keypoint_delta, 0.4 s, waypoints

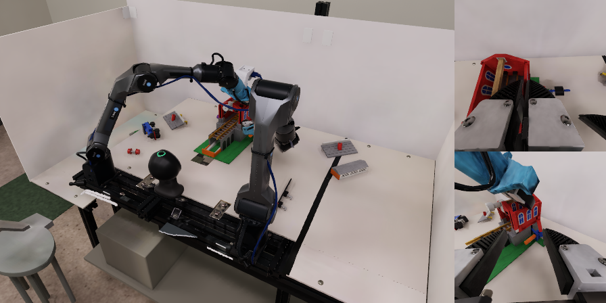R 109 571 1014, -26 26 93, 96 0 27, 71. L 83 555 1129, 37 70 60, 85 1 -53, 6. Camera 840, 0 57 82, 100 0 0

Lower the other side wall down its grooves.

R500500500504500501495500499 L500500500511500493489500507
